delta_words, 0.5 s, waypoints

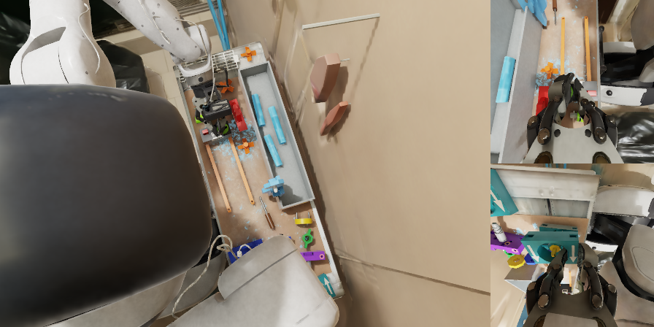R 13 978 -142, -1 100 -1, -94 -1 -34, 19. L -78 986 278, 27 60 -75, -94 0 -33, 0. Camera 1056, 0 98 19, 100 0 0

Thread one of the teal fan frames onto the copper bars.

R left 20 up 10 away 70 ccw 1 close 19 L left 4 down 4 tipleft 1
